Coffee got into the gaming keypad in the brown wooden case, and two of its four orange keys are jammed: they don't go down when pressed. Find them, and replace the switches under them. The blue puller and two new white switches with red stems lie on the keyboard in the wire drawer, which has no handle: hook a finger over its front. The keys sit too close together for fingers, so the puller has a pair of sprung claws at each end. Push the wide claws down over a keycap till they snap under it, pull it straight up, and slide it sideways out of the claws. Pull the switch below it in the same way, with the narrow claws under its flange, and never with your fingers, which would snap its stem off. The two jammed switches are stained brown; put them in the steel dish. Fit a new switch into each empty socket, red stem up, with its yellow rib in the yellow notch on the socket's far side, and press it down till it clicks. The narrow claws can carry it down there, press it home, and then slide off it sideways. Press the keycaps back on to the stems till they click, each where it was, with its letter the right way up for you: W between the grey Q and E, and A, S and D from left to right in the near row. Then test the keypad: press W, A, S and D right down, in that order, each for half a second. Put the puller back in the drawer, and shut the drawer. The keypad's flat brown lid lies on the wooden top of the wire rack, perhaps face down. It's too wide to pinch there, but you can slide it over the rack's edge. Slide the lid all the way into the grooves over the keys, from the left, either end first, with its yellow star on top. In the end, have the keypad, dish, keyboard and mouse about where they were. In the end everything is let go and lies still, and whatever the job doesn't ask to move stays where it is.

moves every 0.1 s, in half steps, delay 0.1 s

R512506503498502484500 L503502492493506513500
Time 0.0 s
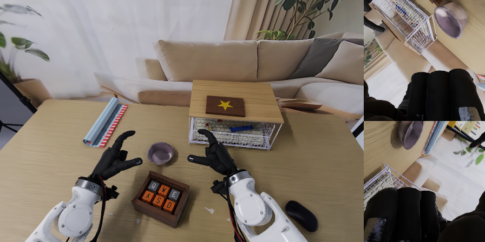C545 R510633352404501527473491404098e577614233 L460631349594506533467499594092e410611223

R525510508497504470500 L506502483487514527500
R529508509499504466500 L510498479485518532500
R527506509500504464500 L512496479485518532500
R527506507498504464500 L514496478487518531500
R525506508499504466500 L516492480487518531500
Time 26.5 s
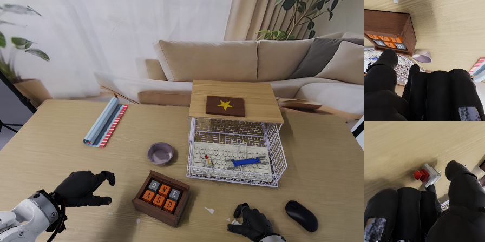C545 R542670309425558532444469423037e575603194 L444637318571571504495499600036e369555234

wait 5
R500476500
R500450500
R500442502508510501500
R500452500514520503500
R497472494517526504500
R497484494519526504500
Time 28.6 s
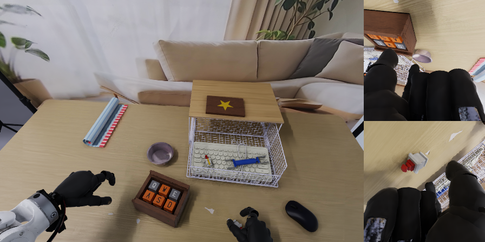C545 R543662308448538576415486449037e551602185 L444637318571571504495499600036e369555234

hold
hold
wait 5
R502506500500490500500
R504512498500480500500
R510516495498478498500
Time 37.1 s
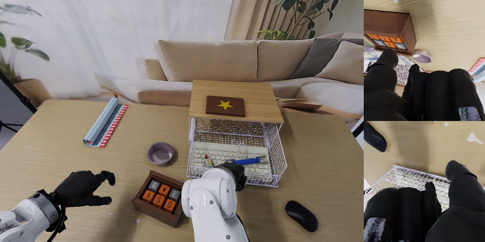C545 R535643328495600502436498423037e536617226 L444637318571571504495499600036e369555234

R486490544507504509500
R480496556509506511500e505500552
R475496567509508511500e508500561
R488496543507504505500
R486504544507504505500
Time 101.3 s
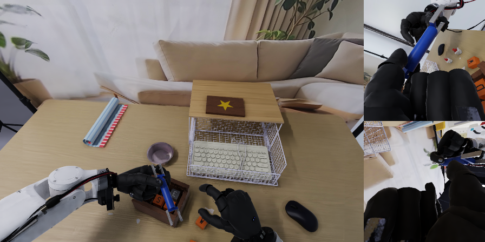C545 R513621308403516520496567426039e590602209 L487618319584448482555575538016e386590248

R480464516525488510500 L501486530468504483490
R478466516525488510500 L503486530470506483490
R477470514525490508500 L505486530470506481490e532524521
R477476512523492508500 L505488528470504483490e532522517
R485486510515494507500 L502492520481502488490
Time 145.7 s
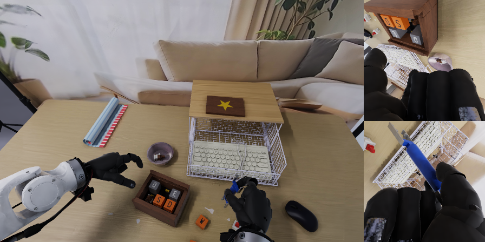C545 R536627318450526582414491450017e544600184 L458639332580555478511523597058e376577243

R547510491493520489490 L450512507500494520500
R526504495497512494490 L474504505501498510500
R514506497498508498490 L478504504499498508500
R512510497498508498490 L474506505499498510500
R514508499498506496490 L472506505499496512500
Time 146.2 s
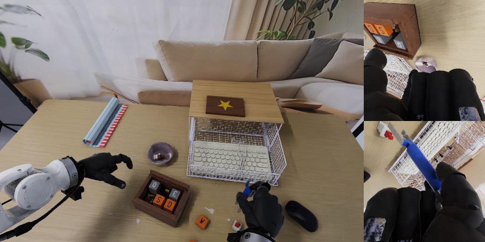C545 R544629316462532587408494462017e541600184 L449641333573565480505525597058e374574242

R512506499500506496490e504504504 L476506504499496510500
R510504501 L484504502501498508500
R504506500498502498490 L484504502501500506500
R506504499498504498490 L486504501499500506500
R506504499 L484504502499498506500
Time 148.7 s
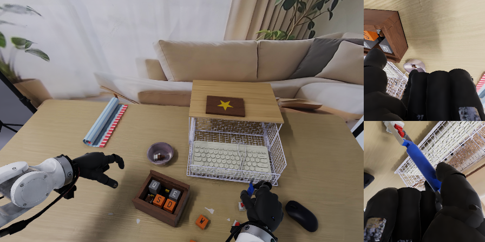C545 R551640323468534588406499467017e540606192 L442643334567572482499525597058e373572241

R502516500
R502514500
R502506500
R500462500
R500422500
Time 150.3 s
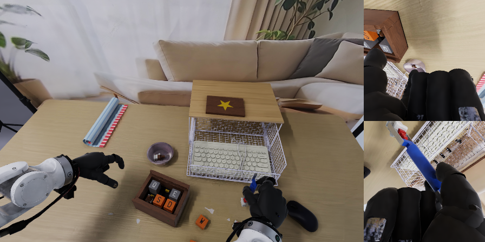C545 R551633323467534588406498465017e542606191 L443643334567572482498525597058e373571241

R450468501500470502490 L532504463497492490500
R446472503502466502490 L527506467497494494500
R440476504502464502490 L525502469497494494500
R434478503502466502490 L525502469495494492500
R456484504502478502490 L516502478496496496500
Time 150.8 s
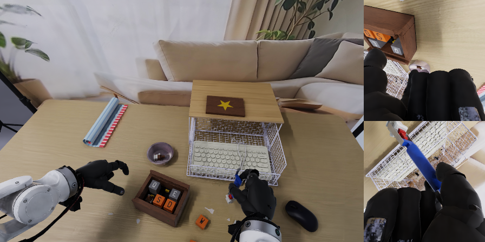C545 R537627323443533575420496441017e552605189 L449643327573567487493527596058e373570239

R454484507502480500490 L516502480498496496500
R441482508502474500490 L520500476498494496500
R446482507502478502490 L518502476496496496500
R447482509502478502490 L518500476496496496500
R435482509502474500490 L518498476498494496500
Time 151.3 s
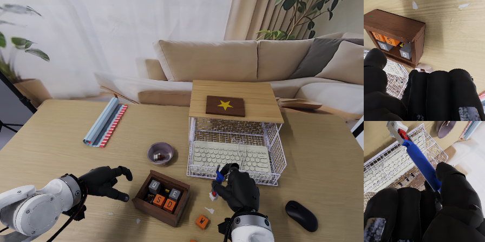C545 R524624324429532562433495426017e558607193 L453643322575565488490530595058e372570237

R441482510504476500490 L517500474497496494500
R441486510504476500490 L517502474495496494500
R435490513502474500490 L516502474494494497500
R439490512502478500490 L516500476496494496500
R439490514502476500490 L516500476496494496500
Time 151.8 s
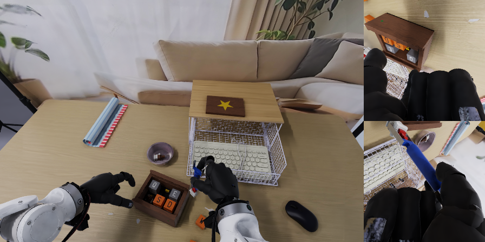C545 R508621326417531545451496413017e561611201 L457642317578562490486532594058e372569236

R431494515502472500490 L516502474494494497500
R445494514504478500490 L514502478494494497500
R449498513504478498490 L512504481494494497500
R451502513502476498490e511512551 L512506483494494497500
R457502514502480498490 L513506485494494497500
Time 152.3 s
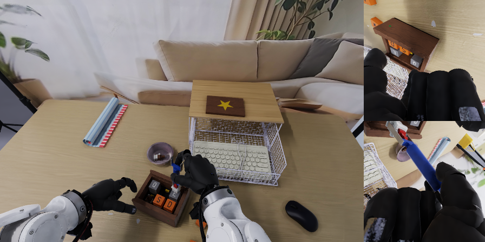C545 R493620329409531527471497404017e562615211 L460642312580560492481537591058e372570235

R473502511502488498490 L509504489
R479506508502490498490 L507508491
R481510506502490498490 L505512493496498498500
R484512506502490498490 L503514494496496498500
R486510505500492500490 L502512496
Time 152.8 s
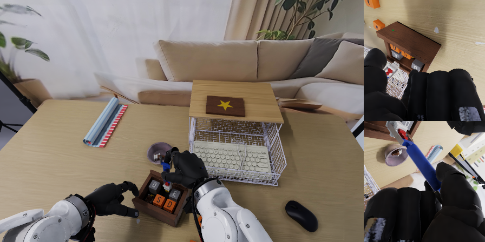C545 R486622330407533517482499402017e563616219 L461644310581559493479540590058e372571234

R489508507500494500490 L504512496498498498500
R486508505500494498490 L502512496496498498500
R486506505502494498490 L502510496
R488504505502494500490 L502510496498496498500
R494502505 L502508498
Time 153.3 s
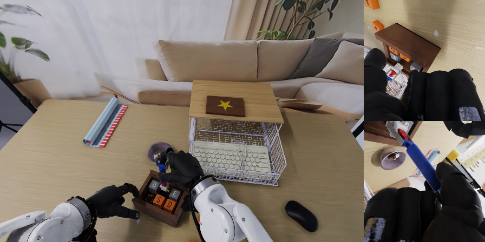C545 R483624331406534511488499401017e563617222 L462646310581558493478541589058e373573234

L502506496
hold
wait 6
R500512500 L500510500
R500524502500502498490 L500520500500500502500
R500542500 L500518498
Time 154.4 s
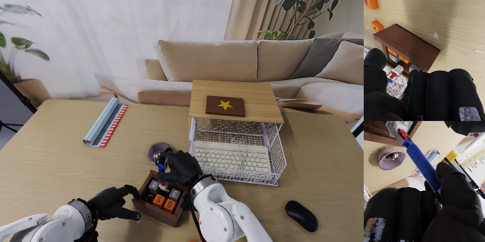C545 R483626332406533511489500401017e563617223 L462648309582557494477542588058e373574234

R500548498 L498512498
R500550496 L498508500
R500532498 L500504500
R500522496
R500516498
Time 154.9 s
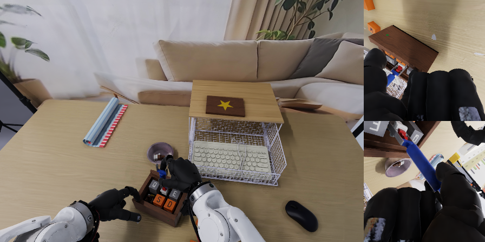C545 R483635332407534511488499401017e562617222 L462650309581558494477541588058e374575234

R500520498
R500520498
R498514498
R498512498
R498512498
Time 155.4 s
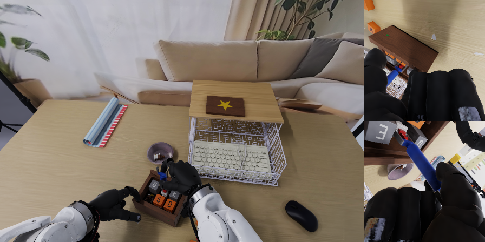C545 R483638332407534511488499401017e562617222 L462650309581558494477541588058e374575234

R500512498
R500512498
R500516498
R500516496
R500510498
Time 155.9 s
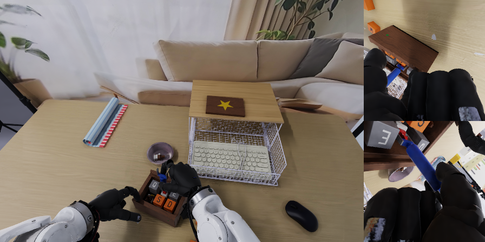C545 R483641332406534511488499401017e562617222 L462650309581558494477541588058e374575234

R500506498
R500506498
R500506498
R500506498
R500504498
R502504498
R502504498
R502504498
R502504498
R502504498
R502504498
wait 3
R497502492496500500490
R495500486
R492500485
R492498483496500502490
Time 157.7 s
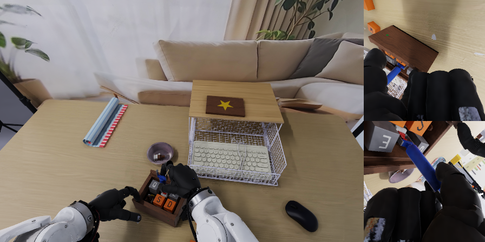C545 R482641331407534511488498401017e562617221 L462650309581558494477541588058e374575234

R492498485
R490496483496500502490
R493496489
R495496494
R496496500
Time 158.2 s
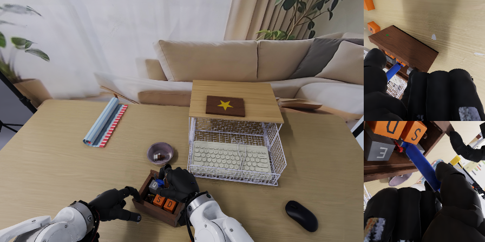C545 R481641327406534511487496401017e562617219 L462650309581558494477541588058e374575234

R496496500
R496496500
R498496500
R500496502
R500496502
R500496502
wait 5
R500496502
R500494500502502500490
R500476500
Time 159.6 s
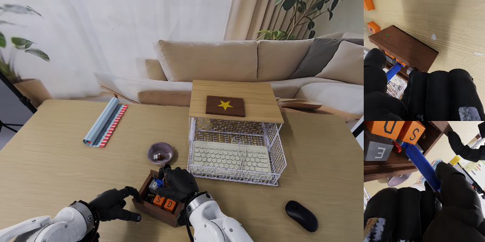C545 R481640327406533511487496401017e562617219 L462650309581558494477541588058e374575234

R500460500
R500448500 L500500498
R502448500 L502498498
R502454500 L502496500
R502466502 L502496500
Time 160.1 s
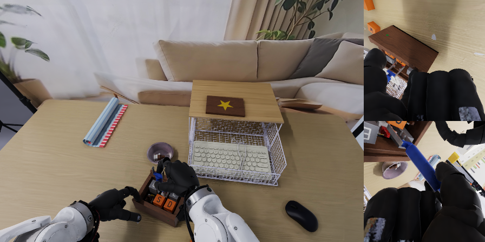C545 R481630327406533511487496401017e562617219 L462650309581558494477541588058e374575234

R503460506 L502480500
R505446508 L502464500
R505460508 L500468504
R502484504 L501484506
L500494504
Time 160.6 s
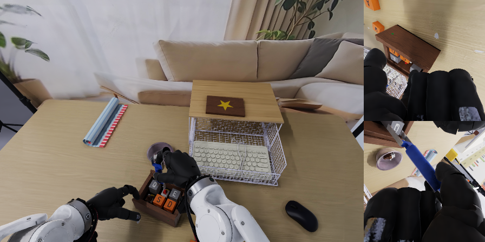C545 R481620328406533511487496401017e562617221 L462646309581558493477542588058e373573234

L500494504
L500494504
L500494504
L500496502
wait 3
R483514494502496502490 L493488495496496500500
R469526487502492504490 L491478489494492501500
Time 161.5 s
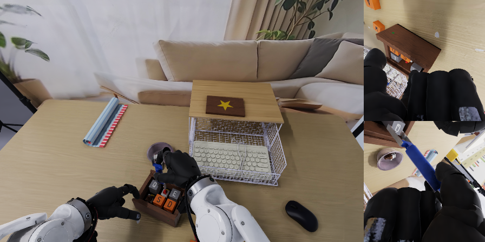C545 R481621328406533511487497401017e562617221 L462645309581558494477542588058e373572234

R473524489498492502490 L493482491498494500500
R475518494498498502490 L502502496500500500500
R474514499 L504514502
R473518495 L506516501500504500500
R479514496 L504512504
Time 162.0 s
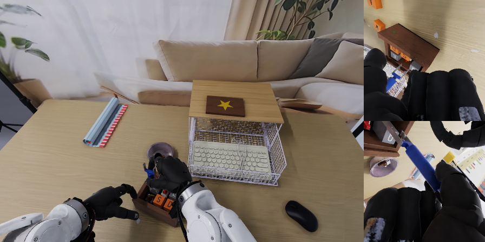C545 R475626327406532509490497401017e559617221 L461644308581558495474543587058e372571234

R482510498502502500490 L502512504502502500500
R484506500 L502510502
R486508497 L502510502
R486510497 L504510502502502500500
R486508499 L504510502
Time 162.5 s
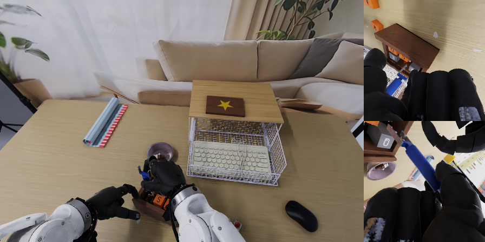C545 R471628326406532510489498401017e557618221 L462646309581558495476542588058e373573234

R490504499 L502506500
hold
hold
hold
R500514502 L502512500
R500528502 L502522500
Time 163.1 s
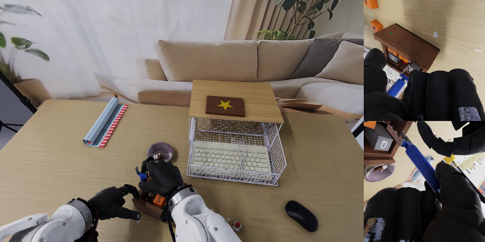C545 R470629326406532510489498401017e556618221 L462647310581558494476541588058e373574234

R500542500 L502522498
R500548500 L500518496
R500542500 L500512496
R500532500 L500508496
R500524500 L500506496
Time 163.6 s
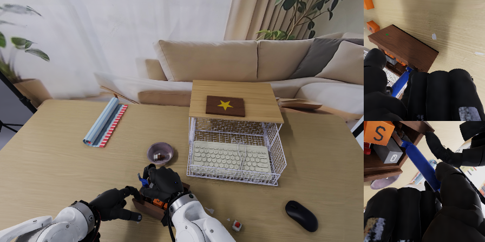C545 R469638326406532510489498401017e556618221 L462650310581558495477541588058e374576234

R500524500 L499506494
R500516500 L499506494
R500508500 L500506496
R502500500 L500506496
R502490498 L500506496
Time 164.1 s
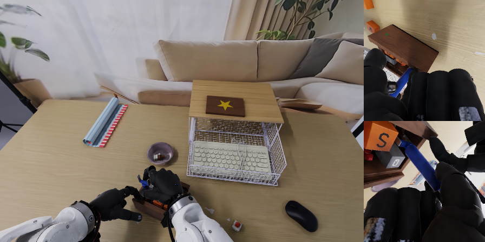C545 R469641326406531510489499401017e556618221 L462650310581558495476540588058e374576234

R502482498 L498506496
R502476500 L497506494
R500454500 L497504494
R500436502 L497504494
R500450500 L497506494
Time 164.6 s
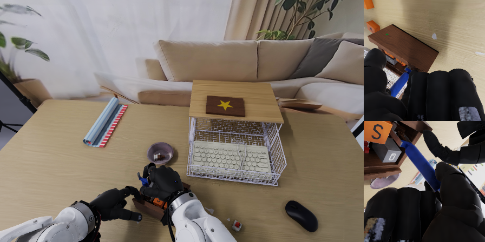C545 R470635326406532510489497401016e556618221 L462650310581558495477540588058e374576234

R500436498 L500484496
R498414498 L500462498
R498430502 L502464502
R498468502 L503478508
L500492504
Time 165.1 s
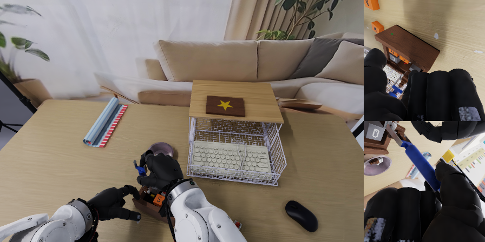C545 R470621326406532510489498401016e556618222 L462646309581558494476542588058e373573234

L498492504
L498492504
L501492506
L502494504
L500496502
hold
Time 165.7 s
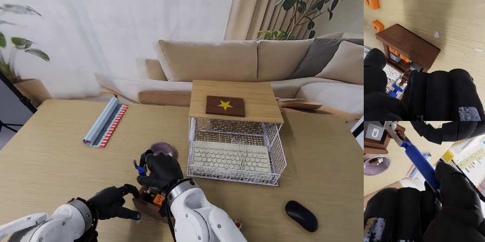C545 R469621326406532510489498401016e556618222 L462645309581558494476542588058e373571234

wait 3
R513490509501498508490 L490484499503502490500
R526478519502496516490 L478468498508502477500
R543484528502498522490 L468470501511502473475
R547492527502498524490 L468478503511502473475
R550504521502496524490 L470478517511504473491
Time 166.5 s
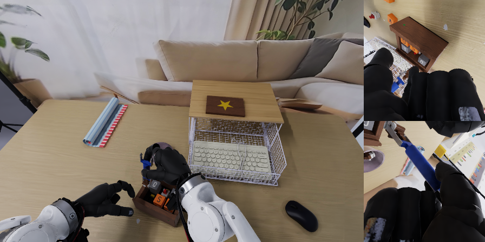C545 R474616329402518507493498400016e558618222 L460638310590543496486539591040e370565232

R552506517503496526490 L475472527511504473500
R551508511501498526490 L480466544513506473500
R547508505501498528490 L489464555513508473500
R528510503500498516490 L492478541509504485500
R522508500499500514490 L500482544509504487500
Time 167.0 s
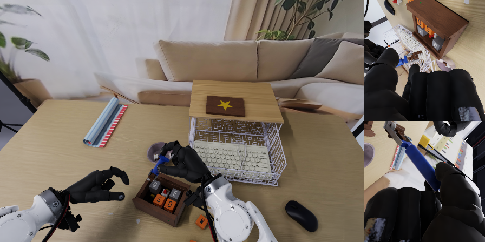C545 R484615332400494503497499400016e561617221 L456629318598520493500531595034e371566233

R521494494500498522490 L509478553510510481500
R522500496500498520490 L506478556510508483500
R518496498500500518490 L505484552509506487500
R514492499500500518490 L510490543509510487500
R510490499500500516490 L510492539509510489500
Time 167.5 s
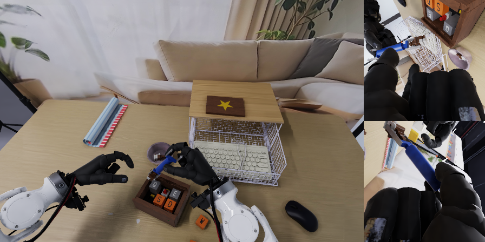C545 R489613331403477501499500400016e561617221 L458625329599507486512522597034e375577237

R510494499499500514490 L505496534505506491500
R508496499501500508490 L504500522504504496500
R508496501499500508490 L507502513502504496500
R510492503499500512490 L513504509502504496500
R508492503501500512490 L515504509502504496500
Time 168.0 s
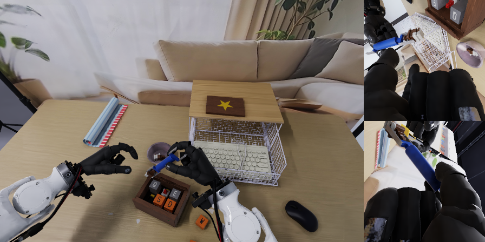C545 R490610331406467500500500400016e560617221 L460624335598501481519517597034e380584241

R509492505501500512490 L513506507502506498500
R511492505501500512490 L513504507502504498500
R511492505501502510490 L513504507502504498500
R506496503 L510504503
L504504502
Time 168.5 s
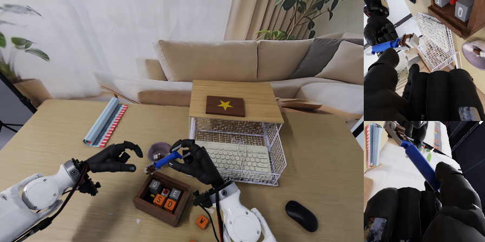C545 R492608332409458500500501400016e559617221 L463624336597499477523515596034e382587244

hold
hold
hold
hold
hold
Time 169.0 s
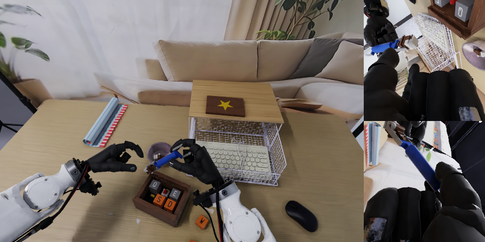C545 R492608332409458500500501400016e559617221 L464624337597499477523515596034e383588245

hold
L506514499500502500500
L512526497500504498500
L516530494500506498500
L514528497
L508516499500502498500
L510506499
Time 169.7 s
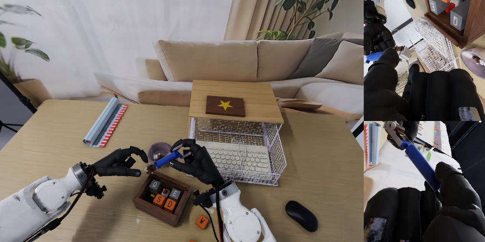C545 R493608332409458500500501400016e559617221 L467630336596498473527515595034e386591246

L514500499
L516498496
L512498495
L512500495
L514502495
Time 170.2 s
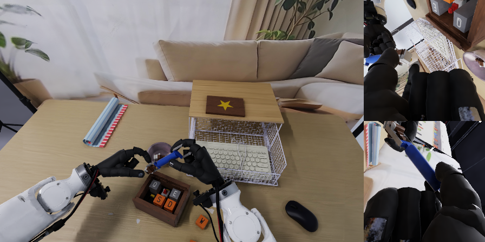C545 R493608332409458500500501400016e559617221 L469630335596498473527514595034e387593246

L516500494
L514500495
L508500495500500500466
L504500496500500500466
L502502498498500500484
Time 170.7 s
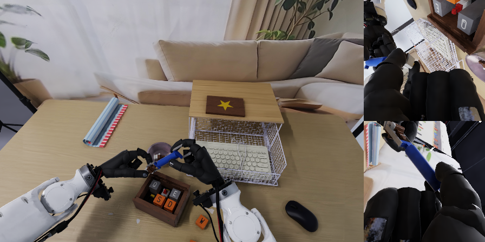C545 R493608332409458500500501400016e559617221 L472630335596498473527514595019e388593246

L502502498498500500484
L500500498500500500484
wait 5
L503502506
L503502514
L506502518
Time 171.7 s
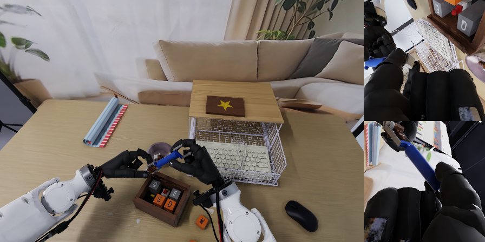C545 R493608332409458500500501400016e559617221 L472630335596498473527515595019e388593246

L504500520
L503500514
L503500514
L504502516
L504500516
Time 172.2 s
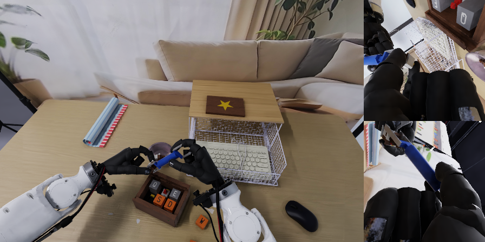C545 R493608332409458500500501400016e559617221 L473631338596498473527515595019e390595249

L501500510
L502498504
hold
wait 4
L493508507
L485518512
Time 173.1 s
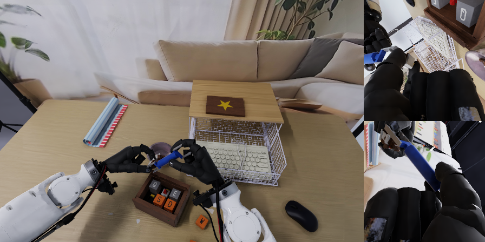C545 R493608332409458500500501400016e560617221 L473631339596498473527515595019e391595250

R522510484497502490490 L484524518503498506490
R547520469494506479490 L486522523505496514490
R542522474494506481490 L492512517505498510490
R538518474496506484490 L496510521508496517490
R545520469496506480490 L497516528511492529490
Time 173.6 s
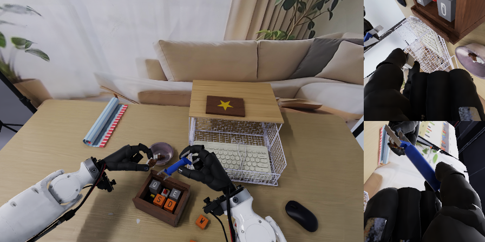C545 R499610328406467504496498400016e565615214 L471636344597506475524513596019e392595252

R555524466494508479490 L498510536515492531490
R555522464496508478490 L500510538515494531490
R555524464496506478490 L504510540515492531490
R557524464494506479490 L506508542515492531490
R557524464494508479490 L508510543515494531490
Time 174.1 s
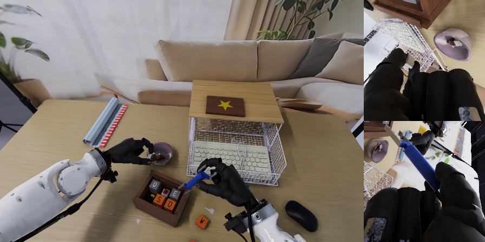C545 R512615319402484511490496401016e573608202 L470640353592537485514507599019e392594255

R555522464494508479490 L509510545515494531490
R555522464494508479490 L509510545515492529490
R555522464494508477490 L507510546515492531490
R553524467494506477490 L509512545515494531490
R551522467496506478490 L508512543513494531490
